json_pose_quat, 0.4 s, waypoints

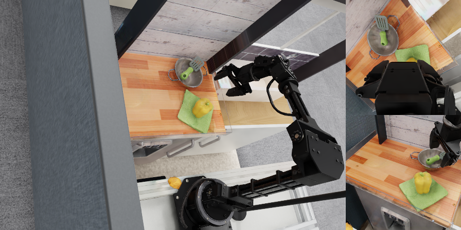R 298 -83 122, 15 15 -98, -65 -73 -21, 55. Camera -2 500 700, 29 -54 -79, -19 -84 51
{"arm": {"position": [0.298, -0.083, 0.122], "rotation": [0.099, -0.928, 0.357, -0.041], "gripper": 0.055}}

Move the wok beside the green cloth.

{"done": true}
